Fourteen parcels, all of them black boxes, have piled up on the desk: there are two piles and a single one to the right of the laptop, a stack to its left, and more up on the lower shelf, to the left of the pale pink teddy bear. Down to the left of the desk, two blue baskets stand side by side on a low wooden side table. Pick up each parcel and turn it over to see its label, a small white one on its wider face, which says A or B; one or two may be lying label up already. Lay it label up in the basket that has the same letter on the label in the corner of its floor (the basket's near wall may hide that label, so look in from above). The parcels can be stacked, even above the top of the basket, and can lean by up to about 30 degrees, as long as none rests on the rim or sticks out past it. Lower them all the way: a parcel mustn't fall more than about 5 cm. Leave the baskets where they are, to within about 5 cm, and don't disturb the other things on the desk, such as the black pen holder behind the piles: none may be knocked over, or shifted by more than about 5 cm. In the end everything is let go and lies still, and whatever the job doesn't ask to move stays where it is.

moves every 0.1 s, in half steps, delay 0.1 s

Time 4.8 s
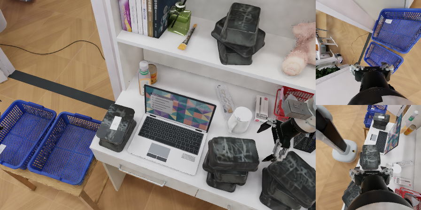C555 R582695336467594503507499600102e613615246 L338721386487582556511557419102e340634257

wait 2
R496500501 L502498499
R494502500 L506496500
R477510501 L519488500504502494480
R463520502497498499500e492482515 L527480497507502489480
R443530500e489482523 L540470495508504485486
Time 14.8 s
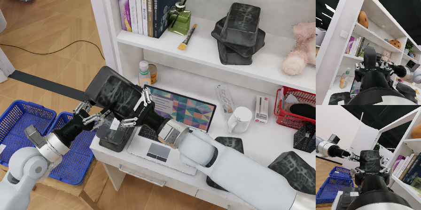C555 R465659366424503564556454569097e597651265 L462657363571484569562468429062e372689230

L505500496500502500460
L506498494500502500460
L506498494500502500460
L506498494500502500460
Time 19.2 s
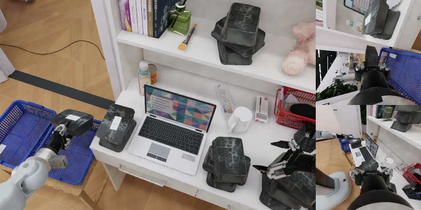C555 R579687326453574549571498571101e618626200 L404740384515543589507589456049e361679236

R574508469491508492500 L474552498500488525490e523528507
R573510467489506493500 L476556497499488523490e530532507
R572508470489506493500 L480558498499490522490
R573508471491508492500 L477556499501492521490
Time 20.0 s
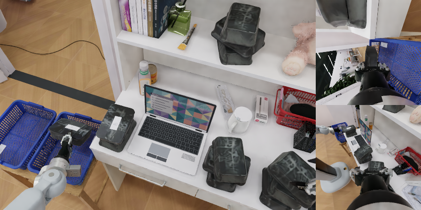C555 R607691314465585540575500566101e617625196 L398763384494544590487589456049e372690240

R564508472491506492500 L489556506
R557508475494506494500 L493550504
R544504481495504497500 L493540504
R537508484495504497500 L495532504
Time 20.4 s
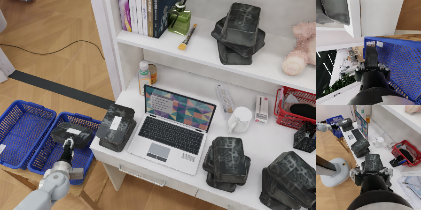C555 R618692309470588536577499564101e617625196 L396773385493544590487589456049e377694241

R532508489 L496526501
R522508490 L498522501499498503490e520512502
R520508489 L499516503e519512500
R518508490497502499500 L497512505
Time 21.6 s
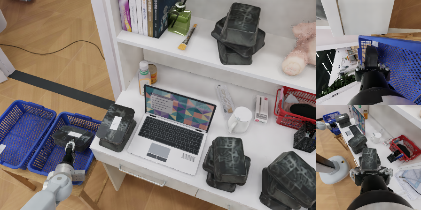C555 R627695306473590535578499563101e617625196 L395781385492545589487588455049e383698244

hold
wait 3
R499502503 L501500502
R496504506 L501502504
R479516526498502501500 L506512519
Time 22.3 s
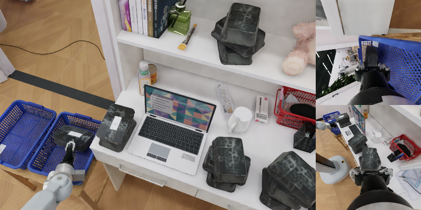C555 R627696305473590535578499563101e617625196 L395781386492544589487588455049e383698245

R462528544498504501500 L511524532
R461522536 L506518525
R465520528500500500500 L501518515
R468522536500504500500 L501518516
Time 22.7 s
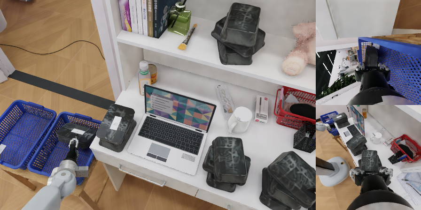C555 R622700312474590535580500561101e618626200 L397784391492544589487589455049e387700249

R466526530 L504512511500500500524
R475522521 L499504504500500500524
R487524511 L495498491500500500520
R490528508 L494494481500500500506
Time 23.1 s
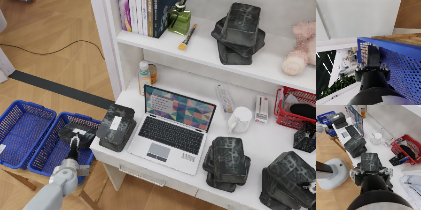C555 R618705317474590535580500559101e618627203 L398786393492544590487589456068e388700251

R493528504 L485480461
R495524504 L476466447
R495520504 L479464450
R495512504500500500460 L491454461500502494500
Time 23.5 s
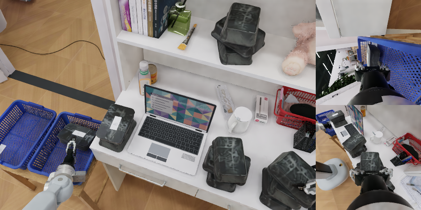C555 R617710317474590535580500560101e618628205 L396782384492544589487588455071e383697243

R497504503500500500460 L495442466500504487500
R497494503500500500460 L502430480499508479500
R497486503500500500460 L511426490499512473500
R497484503500500500460 L506440500503508482500
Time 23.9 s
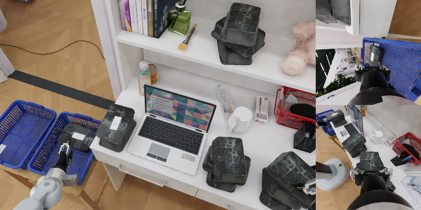C555 R617710317474590534581501559100e618628205 L396769377504545589498589455071e373690234

R490468508503498501490 L507446502501506483511
R482454510 L517442501499508477511
R460458520509496503490 L514432510501508478507
R439472525516494503490 L518440511499508479500
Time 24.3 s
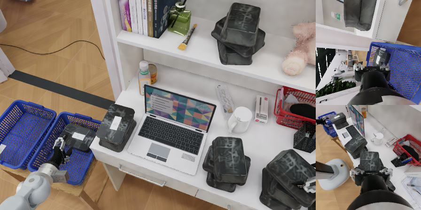C555 R614705318473589535580501560100e618627204 L398759378514544589507589455081e368686231

R439484518512494504490 L516454509499506484500
R434490516510494505490 L512456511500506487500
R432492523515494506490 L516456509499506485500
R453494511508494504490 L506472506499504492500
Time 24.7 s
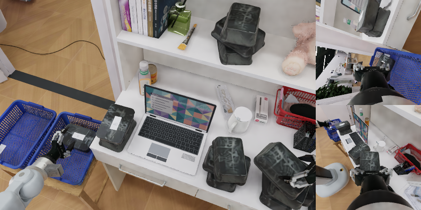C555 R602702323468585543578497562100e618627202 L403750380524542588517587454081e366683231

R457486510507496502490 L508476506499504492500
R444474523511496503490 L512472504498504488500
R442476517510494505490 L507468508501504491500
R447472518509494503490 L506472506501504491500
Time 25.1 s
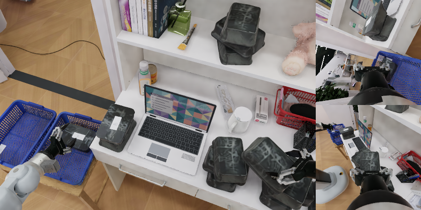C555 R592699326465581547576495565100e618627202 L405744381529540587522585453081e364682231

R444462523509494503490 L508476504499504490500
R437454525512494504490 L508470506499504490500
R458466520509496501490 L506480504
R457468516507494502490 L506480504501502496500
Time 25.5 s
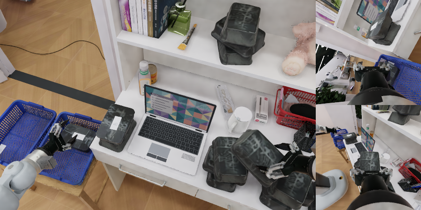C555 R582693329462577551574493566100e618627202 L407739382534538586527584452081e364681232

R447458524509494503490 L508476506499504492500
R436450528512494504490 L509470508499504490500
R456464519509496501490 L504478507500502494500
R455466517509496501490 L508478506500502494500
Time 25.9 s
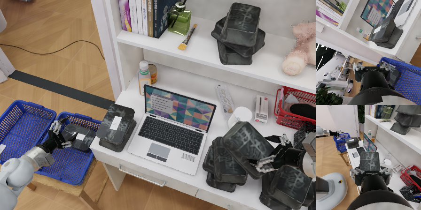C555 R573687333458573554573491568100e618628204 L409734383538536585531581451081e363681232

R446458522511494503490 L510474505499504490500
R434452524512492504490 L509468509501504489500
R456464519509496503490 L504478507
R455464517509496501490 L506480504500502494500
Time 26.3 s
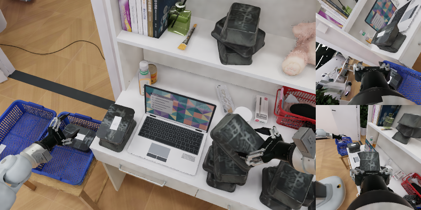C555 R563680337455569557571488569100e619628207 L411730384542534584536579450081e363681233

R446458522509494503490 L508474506499504490500
R434450524512492504490 L509468508499504492500e489492512
R457464516509496501490 L504478507501502496500
R455464517509496501490 L506480506500504494500
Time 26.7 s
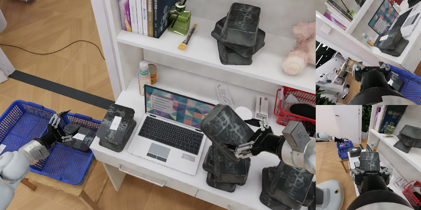C555 R554673341452564560569485571100e619629211 L413725385546531583539577449081e362680235

R446456522511494503490 L508476506499504490500
R436450522512492504490e501490534 L505470509499504490500
R455464517509496503490e501486523 L506480504500502494500
R457466516509496501490 L504480507501502496500
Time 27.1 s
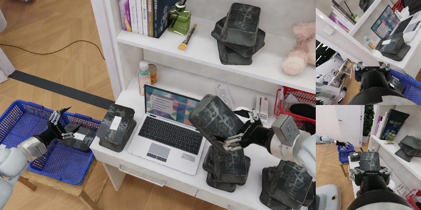C555 R544666345449559563568482571100e619629216 L415720386550529582543574448081e361680236

R445460518509494503490 L508476506499504492500
R436452522511492503490 L509470508501504489500
R454464515509496501490 L504480505500502494500
R454466515509496503490 L504482505498502494500
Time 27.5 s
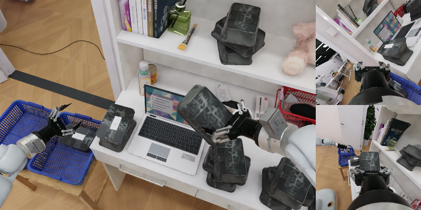C555 R535659349446554565566479572100e619628222 L417715387554525581546571447081e361680237

R445460518511494503490e497488535 L507474508499504490500
R433454520512492504490e496484544 L508470510501504489500
R458470512507494502490 L502484506
R455482511509494503490 L500484506500504494500
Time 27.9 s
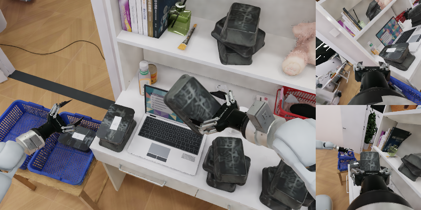C555 R525653352443549566564476573100e618627228 L419711388557522579550568446081e361680239

R438482516515494506490 L503474508500506487500
R444490510510494505490 L499480509499504492500
R443500506513492506490 L499482509499504490500
R435504513518492509490e491512530 L499474511499506485500
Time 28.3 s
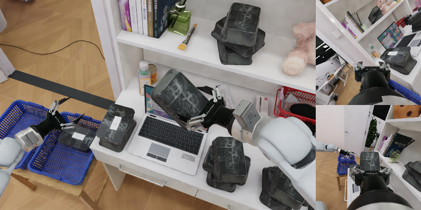C555 R516650356439541568563472573100e617629234 L420706390561517577553563444081e361680242

R422514507516490509490e487520538 L498472513501506485500
R422514507516490509490 L498472513501506485500
R423514509516490511490 L500476513499508485500
R425516510516490509490 L500476513499508485500
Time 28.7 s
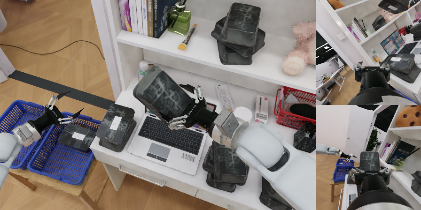C555 R501651358432527569560467572100e614634241 L420700392566509574557557441081e362681245

R428516511516492509490 L500474513499506485500
R426512512518492511490 L501476510499506484500
R428516511516490511490e466556543 L501474510499508484500
R429516513516490509490e461558542 L500476513499508485500
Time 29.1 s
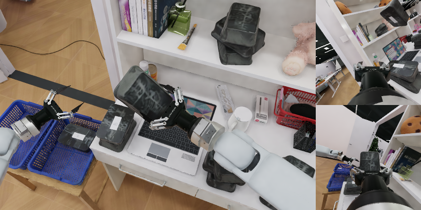C555 R487654361427513567558461571100e609641250 L421694394571501570561550438081e363682250

R435510513516492509490 L498476513500506487500
R443506513514494510490 L499482511500504487500
R457508510509496508490 L500486506501504489500
R465508508508496506490 L501490504499504492500
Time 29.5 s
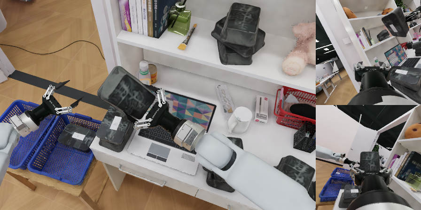C555 R474657363423501563557457570100e603651258 L421688396574493567563544436081e364683255

R468502506508496504490 L499492504498504494500
R475504506505498503490 L501492504499502496500
R479500505505498503490 L499494504501502496500e515512506
R482500502505498503490 L501494502e515514506
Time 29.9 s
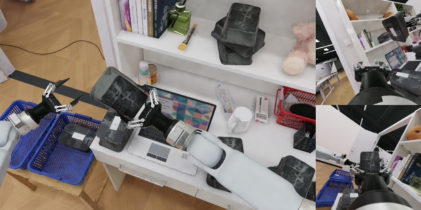C555 R469658364421496562557455569100e599654261 L422686397575490566563541434081e365683257

R486498503e487518504 L497496503
R486500503503498503490e487518504 L497496503499502496500
R484496503504498505490 L499494503
R484498503
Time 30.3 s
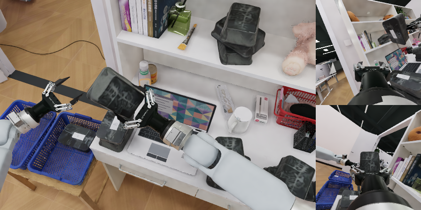C555 R466658365421493561557455569100e597657262 L422685398575488565564540434081e367685258

R490498501 L502500499
R494496502 Le511508501
R496496501 Le511508501
R496494499
